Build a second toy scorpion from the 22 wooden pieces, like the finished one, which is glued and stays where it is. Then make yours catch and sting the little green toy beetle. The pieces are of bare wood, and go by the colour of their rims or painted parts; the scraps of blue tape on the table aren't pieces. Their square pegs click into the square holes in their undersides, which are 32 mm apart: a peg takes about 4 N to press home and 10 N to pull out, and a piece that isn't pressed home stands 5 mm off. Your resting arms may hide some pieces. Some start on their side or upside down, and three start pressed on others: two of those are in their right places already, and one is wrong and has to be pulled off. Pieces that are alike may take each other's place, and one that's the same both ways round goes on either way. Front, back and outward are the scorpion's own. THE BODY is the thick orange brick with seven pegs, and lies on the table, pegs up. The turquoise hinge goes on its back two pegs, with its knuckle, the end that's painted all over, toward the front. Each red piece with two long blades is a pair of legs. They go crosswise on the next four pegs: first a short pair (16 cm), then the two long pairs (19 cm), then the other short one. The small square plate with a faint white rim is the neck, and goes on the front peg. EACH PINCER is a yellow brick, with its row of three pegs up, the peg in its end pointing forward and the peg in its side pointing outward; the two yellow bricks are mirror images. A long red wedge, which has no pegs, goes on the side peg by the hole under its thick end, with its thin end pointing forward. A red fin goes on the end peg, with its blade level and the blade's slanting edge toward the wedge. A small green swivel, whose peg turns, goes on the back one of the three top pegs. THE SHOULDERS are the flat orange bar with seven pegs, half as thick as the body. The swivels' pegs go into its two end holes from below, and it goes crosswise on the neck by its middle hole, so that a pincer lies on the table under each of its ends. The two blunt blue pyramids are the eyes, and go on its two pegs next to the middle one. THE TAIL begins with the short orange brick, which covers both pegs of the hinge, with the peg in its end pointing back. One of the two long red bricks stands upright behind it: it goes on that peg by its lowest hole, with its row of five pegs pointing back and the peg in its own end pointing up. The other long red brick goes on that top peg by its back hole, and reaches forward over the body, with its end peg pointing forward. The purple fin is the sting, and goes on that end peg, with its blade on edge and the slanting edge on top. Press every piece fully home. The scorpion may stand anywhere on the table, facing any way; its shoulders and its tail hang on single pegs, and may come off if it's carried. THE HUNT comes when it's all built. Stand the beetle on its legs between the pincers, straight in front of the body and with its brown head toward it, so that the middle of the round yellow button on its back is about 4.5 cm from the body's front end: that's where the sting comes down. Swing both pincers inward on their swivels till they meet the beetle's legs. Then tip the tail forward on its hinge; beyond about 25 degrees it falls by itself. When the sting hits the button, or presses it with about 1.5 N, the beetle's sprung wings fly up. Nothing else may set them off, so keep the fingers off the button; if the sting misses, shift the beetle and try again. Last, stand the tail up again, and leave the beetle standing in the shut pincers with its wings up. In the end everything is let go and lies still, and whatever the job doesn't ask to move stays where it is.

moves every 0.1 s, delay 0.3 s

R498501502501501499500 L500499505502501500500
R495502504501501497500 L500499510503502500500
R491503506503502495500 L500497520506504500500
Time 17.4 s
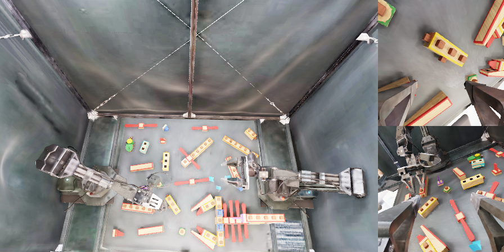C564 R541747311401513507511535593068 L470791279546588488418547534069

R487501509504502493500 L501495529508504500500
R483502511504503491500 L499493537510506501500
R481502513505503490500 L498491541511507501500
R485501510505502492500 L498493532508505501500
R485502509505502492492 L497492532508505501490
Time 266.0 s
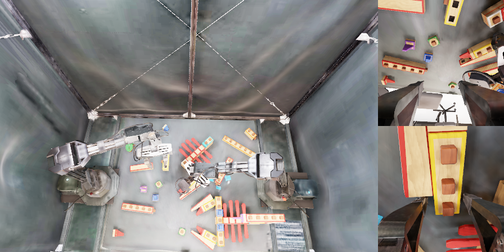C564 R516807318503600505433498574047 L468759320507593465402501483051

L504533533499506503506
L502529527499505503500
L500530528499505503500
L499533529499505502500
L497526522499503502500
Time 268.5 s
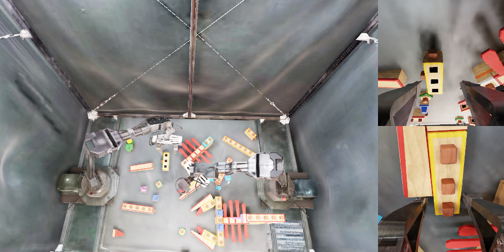C564 R516807318503600505433498574047 L476794346502592462400503502056

L490509500499501503500
L490508500499501503500
L489508500498500504500
L490507501499500503500
L490508500499500503500
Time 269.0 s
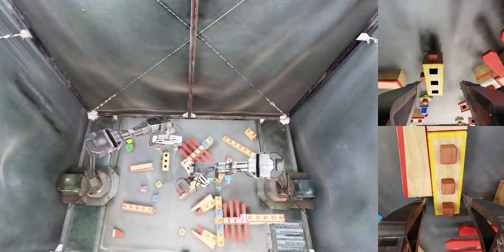C564 R516807318503600505433498574047 L476794346502592462400503502056

L489508500498500504500
L490507500498500504500
L490507500499500503500
L491508501499500503500
L490508501499500503500
L491507501499500503500
L491507501499500503500
L490507500499500503500
L490506500499500503500
L490507500499501504500
L490507500499501503500
L491507500499500503500
L491506501499500503500
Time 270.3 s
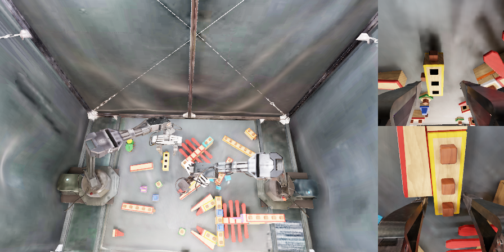C564 R516807318503600505433498574047 L476795346502592462400503502056

L491507500499500503500
L491507500499500503500
L491507500499500503500
L488511499498500504500
L485516500498500505500
L486522500498500505500
L487526500498500505500
L490525500498500504500
L491523500499501503500
L493518500
L492515500
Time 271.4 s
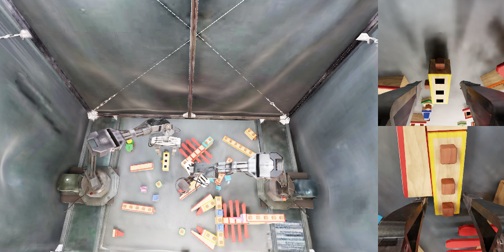C564 R516807318503600505433498574047 L473800345499592461400500501056

L492511500499500502460
L492508499498500502460
L493506500498500502460
L492506500499500503469
L493506499499500503469
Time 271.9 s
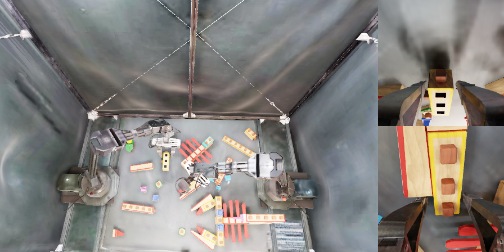C564 R516807318503600505433498574047 L473805346499592461400500502037

L493506500499501503469
R500495500 L493501499499501503490
R500490500 L493496500
R500480500 L495485500
R499470499 L497475501
R500460500498501502500 L499466503506500500490
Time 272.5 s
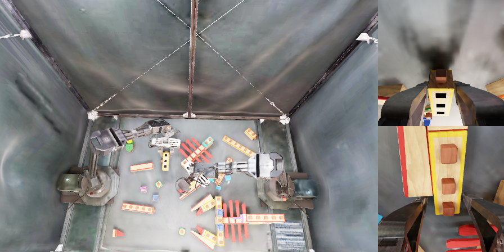C564 R516807318504600505433499574047 L472805345498592460400499502031

R502454501496503502500 L498463505511501500490
R508460502490507501500 L499466506517502500490
R512467503486511501500 L500472507521503500490
R514474504482513501505 L499477508523503499490
R513475503481513502505 L496480508524503498490
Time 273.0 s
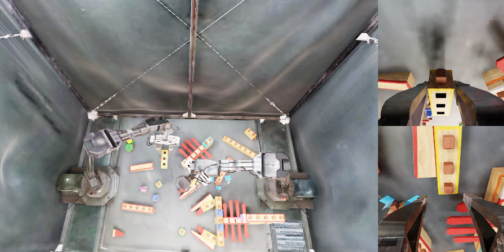C564 R518795317505600501434502575047 L471794347497594466400497501031

R512476500480513503505 L496480510523502497490
R512476498480513504500 L496479510523503497490
R511475497480512505500 L498477510523503496490
R509473498480511506500 L499476509523504494490
R506471498480511507500 L501473508522504492490
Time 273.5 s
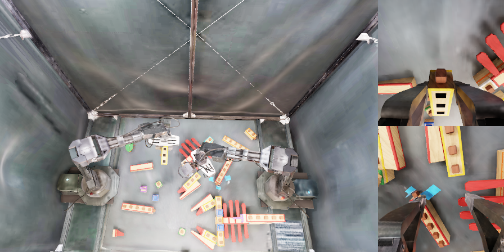C564 R523784319500596472450525583054 L473782351502600503400502504031

R505470499480511508500 L502471508521504491490
R502467500480510510500 L504470505521505491490
R501466501480510511500 L505468504521505490490
R498463504481510512500 L506467502520506489490
R496462505482509513500 L507466500519507488490
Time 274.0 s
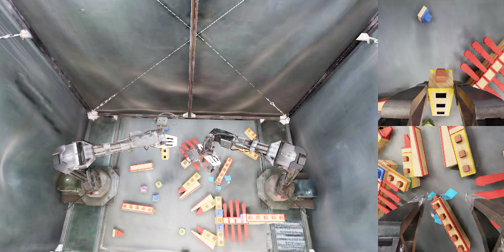C564 R525773319486585449459542581054 L474770353515594530401513509031

R493462507482508514500 L508465498518507487490
R492461510483508516500 L507464496517508487490
R489460515484508517500 L507465493516509487490
R487459517484507518500 L507466491515509487490
R484459520485506519500 L506469490514508488490
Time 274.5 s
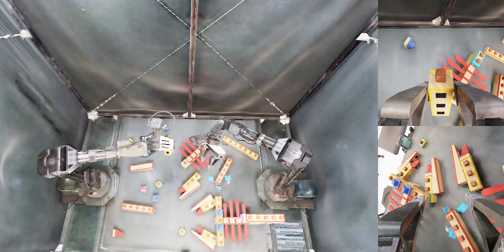C564 R523759322465564432461556573054 L478753352537577551407530522031

R480462523485506519500 L505471489513508488490
R477469526486505519500 L505476488512509490490
R475473528487504518500 L504479488511509491490
R482483520492502513500 L503488492508506495490
R480488519492502512500 L503493492507505496490
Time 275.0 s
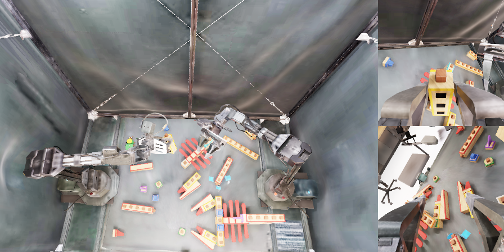C564 R517743330444537425452559565054 L481737347559556558419545538031

R475490521492501514500 L503494491507505496490
R471495522491501515500 L503498489507506495490
R471500520491501515500 L502504490507506496490
R472507512492501513500 L502515494505505499490
R473513503493501511500 L502522498505503502490
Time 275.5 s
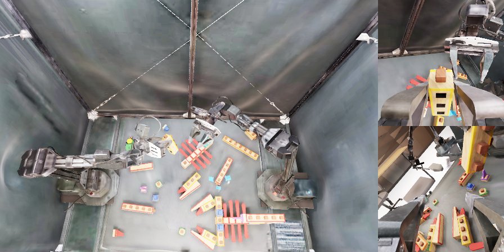C564 R507737339437515424442556559054 L481729343570542557429552548031

R477517494496500508500 L503523500503501503490
R482516490497500505500 L503520501503501503490
R488511490499500503500 L503517501503501503490
R491508493 L503514501503501504490
R493508493 L502513501503501504490
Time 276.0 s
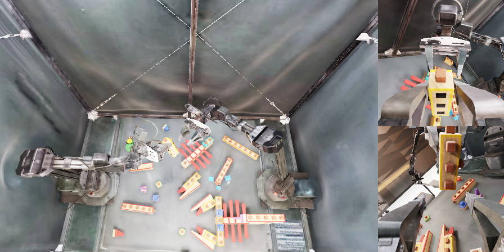C564 R496743343435499424435552555054 L481733341575537556434554552031

R494509493 L502513502503500504490
R496505493 L502512502503500504490
R497505494 L502511502503500504490
R497505494 L502510501503500504490
R496507493 L502511502502500504490
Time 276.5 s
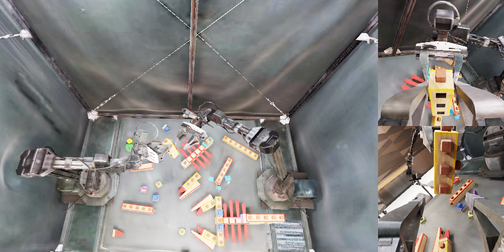C564 R493747341435498424434550556054 L482735340575536555435554553031

R497505494 L502510501502501503490
R497503495 L502510501502501503490
R498504496 L502510502502500504490
R499503496 L502509502503500504490
R499502496 L502508503503500503490
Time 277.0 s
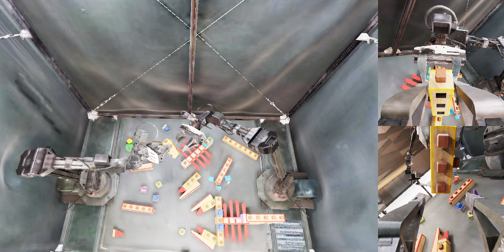C564 R492749339435498424434550556054 L482735340575536555435554553031

R499500497 L502508503503500503490
R500500497 L502508502502500503490
R500500498 L502510502502500504490
R500500498 L501509503502500504490
R500500498 L501509503503500504490
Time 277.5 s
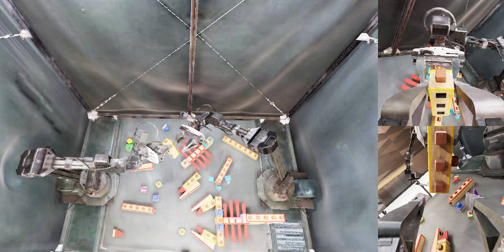C564 R491750339435498424434551556054 L482735340575536555435554553031

R500500498 L502508503503500503490
R500500498 L502508502503500503490
R500499498 L501509503502500503490
R500499498 L501509502502500504490
R500499498 L501508503503500504490
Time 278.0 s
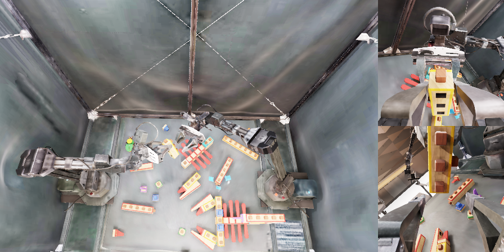C564 R491750339435498424434551556054 L482735340575536555435554553031

R500500498 L501508503503500504490
L501508503503500503490
L502507503503500503490
R500499497 L501508503502499503490
R500500498 L502508502502500504490
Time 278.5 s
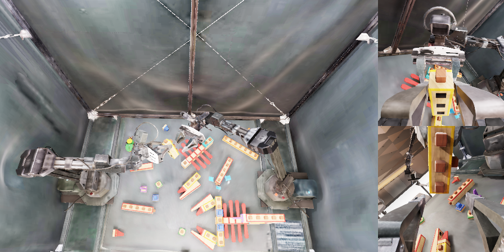C564 R491750339435497424434551555054 L482735340575536555435554553031

R500500498 L502509503502500504490
L502509503503500504490
R500499498 L502507502503500503490
L502507503503500503490
L502508503503500503490
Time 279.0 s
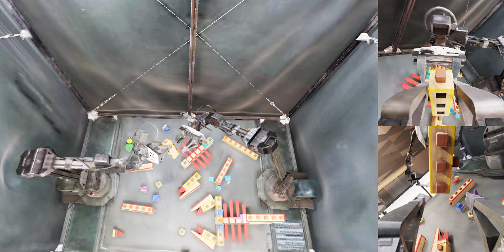C564 R491750338434497424434551555054 L482736340575537555435554553031

L502508502502500503490
L502509502502500504490
L502509502502500504490
L502508503503500503490
L502507503503500503490
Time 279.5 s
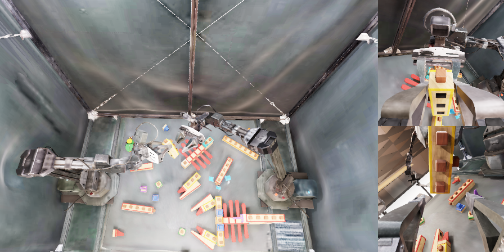C564 R491750338435497424434551555054 L482735340575536555435554553031

L502508503503500503490
L502509502503500504490
L502509502502500504490
L502508502502500504490
L502508503502500503490
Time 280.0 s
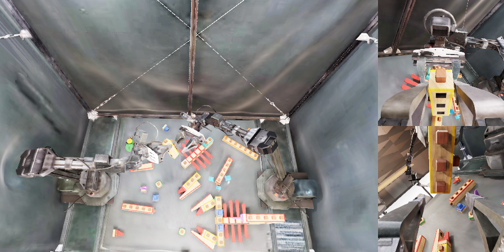C564 R491750338435497424434551555054 L482735340575536555435554553031

L502507502503500503490
L502507503503500503490
L502508503503500504490
L502508503503500503490
L502508503503500503490
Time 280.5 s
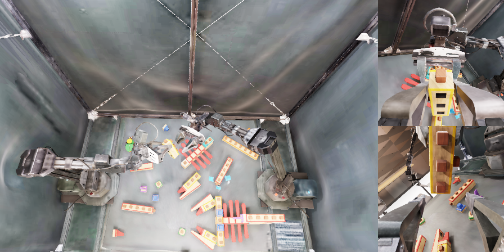C564 R491750338435496424434551555054 L482735340575537555435554553031

L502508502503500503490
L502508502502500503490
L502510502502500504490
L501509502502500504490
L501509502503500504490
L502509503503500504490
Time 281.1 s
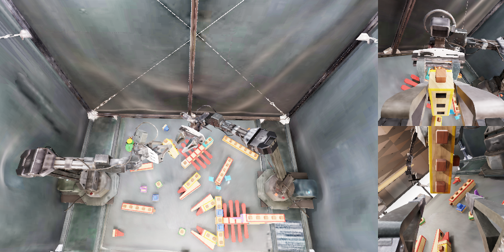C564 R491750338435496424434551555054 L482735340575536555435554553031

L502509502503500504490
L502507502502500503490
L502509502503500504490
L502508502503500504490
L502508502503500503490
L502509501502500504490
L502508501503501504490
L503508501502501504490
L503507502503500503490
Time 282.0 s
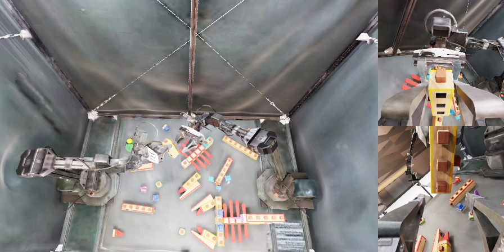C564 R491750338435496424434551555054 L481735340575536556435554553031

L503507502503500503490
L502507502503500503490
L502508501502500503490
L502508502502500503490
R497496497499500499500 L502507502502500503490
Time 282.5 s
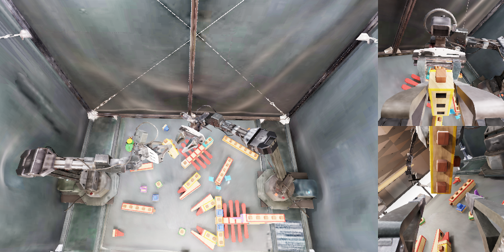C564 R491750338435496424434551555054 L482735340575536555435554553031

R494493493498500498500 L502507502503500503490
R491491487498500498500 L502508501503500503490
R488490484499500498500 L502508502502500504490
R489490485 L502509502502500504490
R490490486 L502509501503501504490
R493491490 L503507502503501503490
R494490494 L503507501503501503490
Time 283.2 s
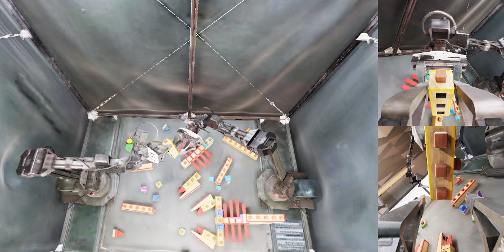C564 R488750334434497425436555554054 L481735340575537555434554553031

R497490497501500502460 L502508502503500503490
R498490499501500502460 L502508503503500504490
R499491500501500502460 L501509503502500504490
R498492500501500501472 L503508500502500503490
R499492501501500501472 L503506501502500503490
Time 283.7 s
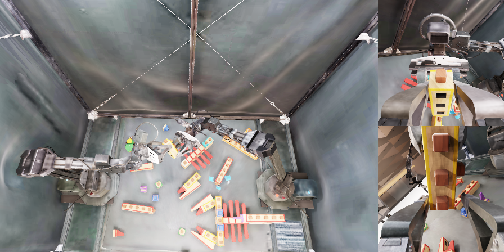C564 R486750331435497424436555553036 L481735340575536555434553553031

R499491500501500502472 L503507501502500503490
R499492500 L503507501501501503525
R498492500 L503507501502500502525
R499491501 L504507501502500502521
R499492501 L503507502502500503500
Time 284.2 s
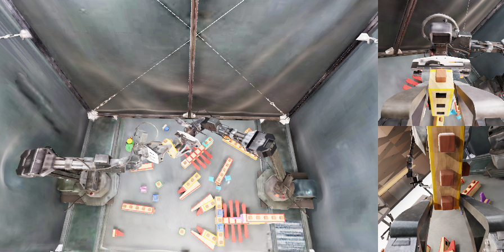C564 R486750331435497424436555553030 L481736341575537556434553553032

R499492501 L503508501502501504500
R499492501 L503507502503500504500
R499492501 L503506502503500503500
R499491501 L500505500503500503500
R499494500 L497503497502500503500
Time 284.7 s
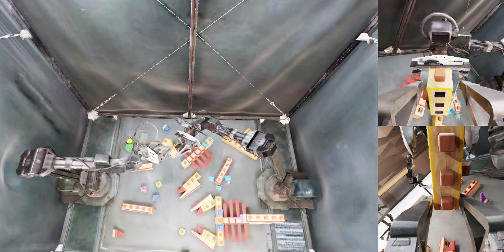C564 R485750331435497424436555553030 L481736340575537555435554553054

R500494500 L492501494502500503500
R500495500 L490501491503501503500
R500494500 L488502491503501503500
R500495500 L488503491503501504500
R499494499 L490504493502500504500
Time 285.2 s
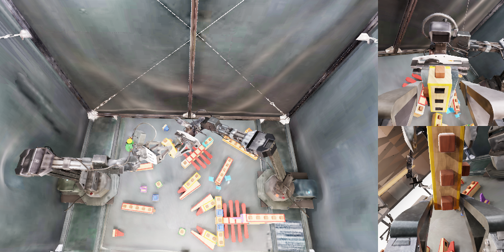C564 R485749331435497424436555553030 L479734339575536555435554553054

R500493500 L492505494502500504500
R500494500 L496510494502501506500
R500494500 L500515494502501507500
R500495500 L503522490501502510500
R500494500 L504526487501503512500
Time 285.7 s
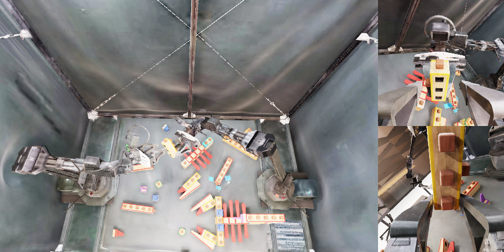C564 R485749331435497424436555553030 L474732335575537555435555553054

R499494499 L505531480500505515500
R500495500 L504533476498506516500
R500498500 L503534473497507517500
L501534471497508517500
L501526478498506514500
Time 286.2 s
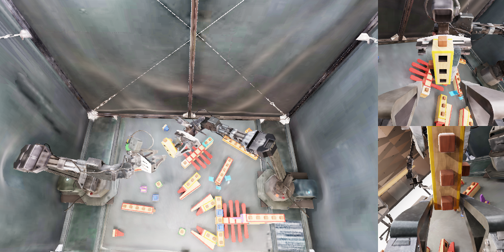C564 R485748331435497424435554553030 L474739329572548550431548554054

L499526477499506514500
L498528475499507515500
L498527476500507514500
L496527475500508515500
L494528473500509516500
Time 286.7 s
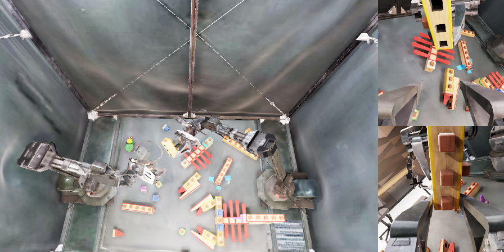C564 R485748331435497424435554554030 L473751317565565539428537558054

L494525476500508515500
L491525475500508515500
L489527474500509516500
L490524476500508514500
L488523475500509514500
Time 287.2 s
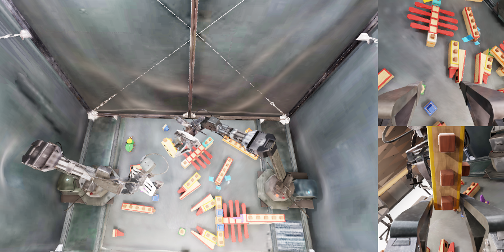C564 R485748331435497424435554554030 L470761306554578530429525566054

L485524473500510515500
L487521477500509514500
L485520476500509514500
L483521475500510515500
L484519477500509513500
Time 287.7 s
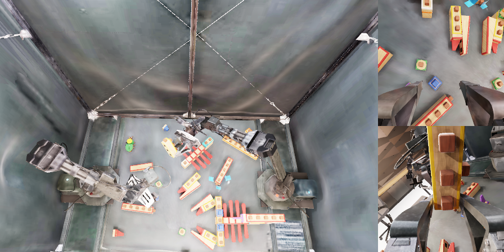C564 R485748331435497424435554554030 L464770294541589520434513574054

L482519477500509513500
L479519475499510515500
L481516479500510513500
L479516478499510514500
L477516476499511515500
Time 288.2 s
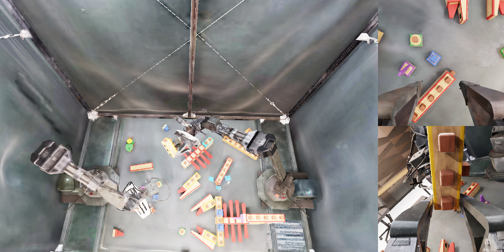C564 R485748331435497424435554554030 L456777283525596512443505582054

L479515479499509513500
L478513479499510513500
L474514478499511514500
L477512481499509512500
L476511481499510513500
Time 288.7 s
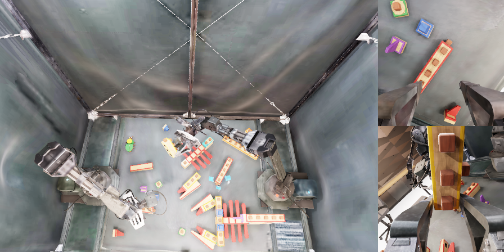C564 R485748331435497424435554554030 L446782272508600505455499589054

L472511480499511514500
L478510485499508511500
L477509485499509511500
L474509484498510513500
L470509481498511514500
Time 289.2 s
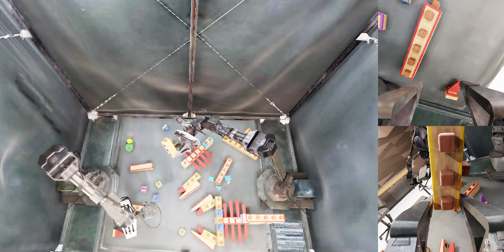C564 R485748331435497424435554554030 L435785263490600500469497595054

L471508482498510514500
L473509484498509512500
L475510486498509512500
L478513488499508510500
L480516491499507509500
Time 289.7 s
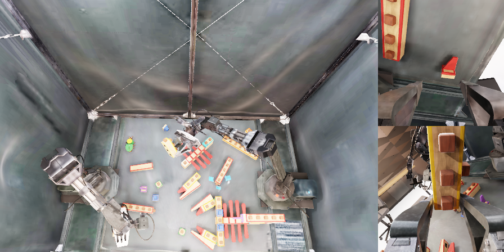C564 R485748331435497424435554554030 L424787255474596497483498599054

L487513496500505506500
L491516500501503505500
L493519504503502504500
L494520505503501503500
L495515505503501502500
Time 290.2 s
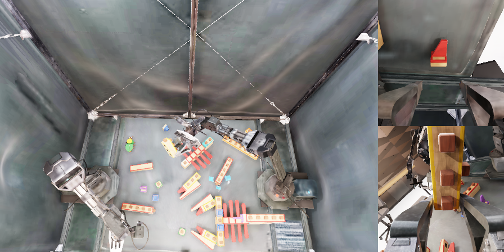C564 R485748331435497424435554554030 L417791249463593495492502600054

L494514506503501502500
L495514506503501502500
L495515506503501502500
L495513506503502502500
L495512506503502503500
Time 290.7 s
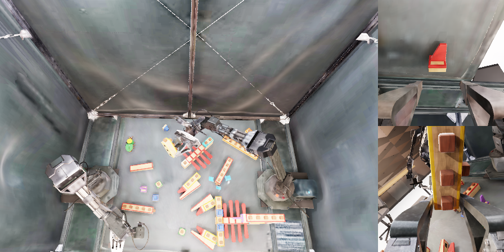C564 R485748331435497424435554554030 L417795248463593495492502600054

L495512506503501503500
L495510506503501502500
L496509507503501502500
L496507507502501502500
L495507506502501502500
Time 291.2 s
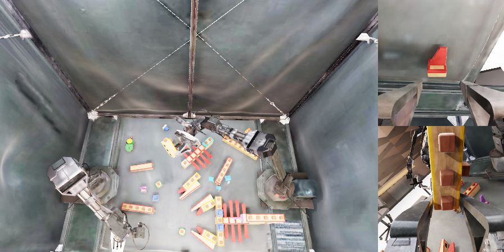C564 R485748331435497424435554554030 L417798248462592495492502600054

L495507507503501502500
L496506507503501502500
L496506507503501502500
L496506507503501502500
L495506507503501502500
